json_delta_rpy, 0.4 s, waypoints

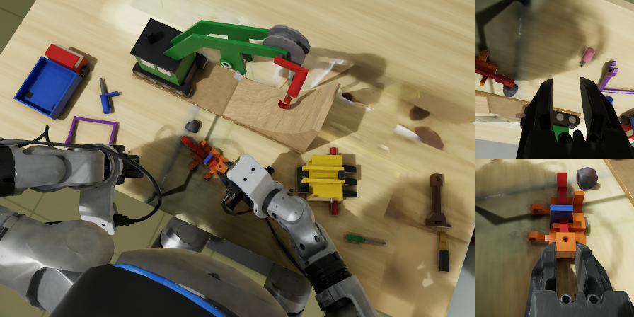R 212 73 13, 19 86 -47, 98 -22 -2, 17. L 145 228 61, 27 3 -96, -37 93 -8, 24. Camera 107 -5 712, 19 9 -98, 43 -90 0

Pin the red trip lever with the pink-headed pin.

{"right": {"position": {"x": -1.2, "y": -0.7, "z": -2.1}, "rotation": {"roll": 0.2, "pitch": 0.4, "yaw": 0.2}, "grip": 0.03}, "left": {"position": {"x": -7.3, "y": 27.5, "z": -10.2}, "rotation": {"roll": 7.0, "pitch": -4.1, "yaw": -18.4}, "grip": 0.30}}
